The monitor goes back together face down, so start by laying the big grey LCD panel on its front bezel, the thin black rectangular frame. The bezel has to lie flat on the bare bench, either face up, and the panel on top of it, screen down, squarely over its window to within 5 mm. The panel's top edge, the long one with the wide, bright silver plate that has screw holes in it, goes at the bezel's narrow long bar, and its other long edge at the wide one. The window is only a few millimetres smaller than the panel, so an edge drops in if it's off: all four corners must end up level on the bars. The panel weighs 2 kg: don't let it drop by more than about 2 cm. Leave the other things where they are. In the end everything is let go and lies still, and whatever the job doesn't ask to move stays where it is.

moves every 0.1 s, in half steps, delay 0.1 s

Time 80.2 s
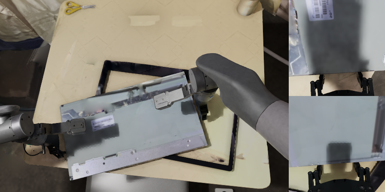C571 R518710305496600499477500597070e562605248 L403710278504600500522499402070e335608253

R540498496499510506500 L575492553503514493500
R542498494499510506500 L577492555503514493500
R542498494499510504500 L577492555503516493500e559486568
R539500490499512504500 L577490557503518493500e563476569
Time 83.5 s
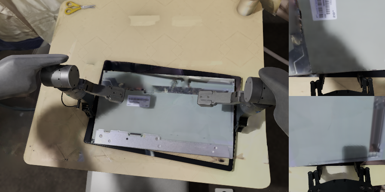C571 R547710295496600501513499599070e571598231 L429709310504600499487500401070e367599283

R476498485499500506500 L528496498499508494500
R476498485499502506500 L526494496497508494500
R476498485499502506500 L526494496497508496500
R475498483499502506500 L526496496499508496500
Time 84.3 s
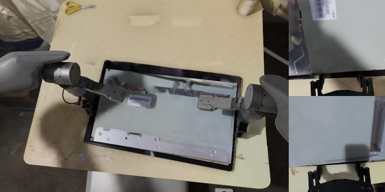C571 R547710290496600501519499598070e572597228 L430709312505600499481500402070e369598284

R474498492501500506500 L526496496499506496500
R475498496499498506500 L525496494499506496500
R475498498499498506500 L525496492499506494500
R475498498499498506500 L525496492499504494500
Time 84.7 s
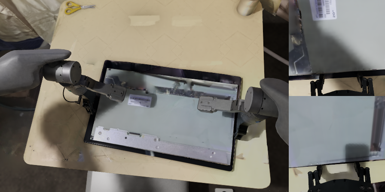C571 R547710289496600502520499598070e572596227 L430709313504600499480500402070e370598284

R475498498499498506500 L525496490499504494500
R475498498499498506500 L525496490499504494500
R475498498499498506500 L525496490499504494500
R473498498499498506500 L525496490499504494500
R473498498499498506500 L525496490497504494500
R476498500499496506500 L525496490497504494500
R476498500499496506500 L525496490499504494500
R476498500499496506500 L525496490499504496500
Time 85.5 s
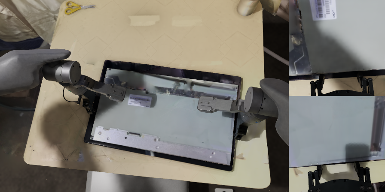C571 R546710289496600502521499598070e572596227 L430709313505600499479500402070e370598284

R476498500499498506500 L525496490
R476498502499498506500 L525496490499504494500
R476498502501496506500 L525496490499504494500
R476498502501496506500 L525496490497504494500
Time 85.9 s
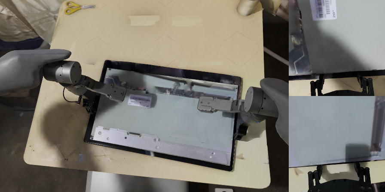C571 R546710289496600501521500598070e572596227 L430709313504600499479500402070e370598284

R484500500501498504500 L517498493499502496500
R494500499500500502500 L510500497500502498500
R502500498 L502498500500500500500
R510500497500500500500 L494498501
R519470493501500506500 L484470504499500494500
R531442491502500512500 L473444506498500486500
R538418496505502518500 L468418513497498482500
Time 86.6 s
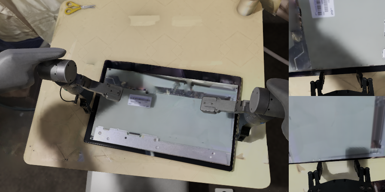C571 R548707288492600501520500598070e573594224 L428706313508600498479500402070e366595283

R538408496505502519500 L467406511497498480500
R528442500503502510500 L483440511500500488500e452480475
R512480502 L495480505e482502489
L503500495
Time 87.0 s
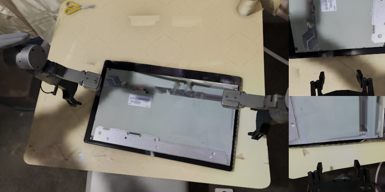C571 R554693287483598504521500598070e575587216 L423692315517598497479501402070e355588278

hold
hold
hold
hold
